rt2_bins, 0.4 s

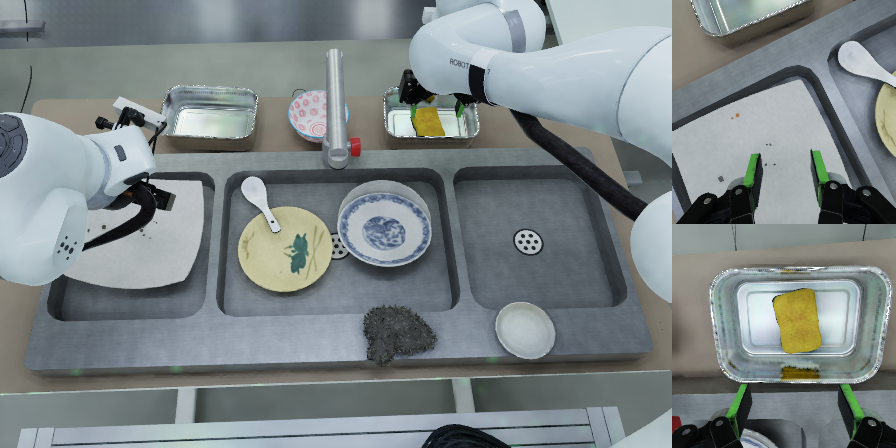R 644 -216 104, 6 0 -100, -2 -100 0, 76. L 457 273 136, 39 -14 -91, -37 -93 -2, 44. Camera -4 4 878, 48 -3 -88, -4 -100 2

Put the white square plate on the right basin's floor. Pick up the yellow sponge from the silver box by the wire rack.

0 145 126 120 129 128 145 14 120 146 136 128 137 141 176
